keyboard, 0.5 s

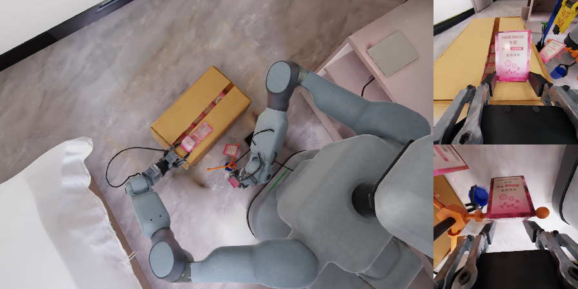R 89 1120 -45, -25 95 -18, 66 3 -75, 59. L -151 1053 124, 58 53 62, 72 3 -70, 59. Camera 1285, 0 99 13, 100 0 0

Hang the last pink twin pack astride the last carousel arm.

R> x40 L> x9
